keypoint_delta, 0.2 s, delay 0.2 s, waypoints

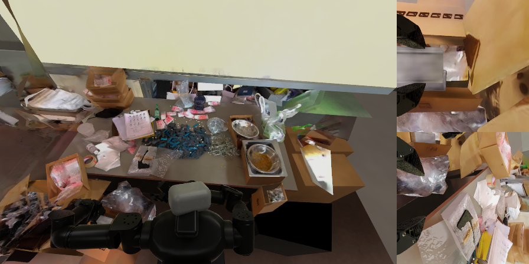R -276 1110 414, -71 52 48, 56 0 83, 72. L -689 1334 260, -23 96 -14, 25 20 95, 57. Camera 1261, 2 77 64, 100 -2 0

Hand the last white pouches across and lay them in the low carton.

R500500500498500496503500504 L500582493496498488501502513
